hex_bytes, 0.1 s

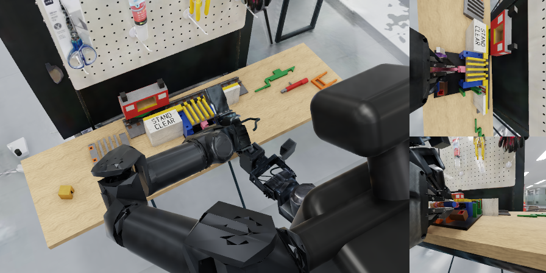R 76 917 618, -65 5 76, 3 100 -4, 15. L 22 901 631, -28 78 56, 89 0 45, 9. Camera 1080, 0 83 56, 100 0 0

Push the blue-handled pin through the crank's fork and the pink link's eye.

7DE800808800800800FFF800800800800800800FFF
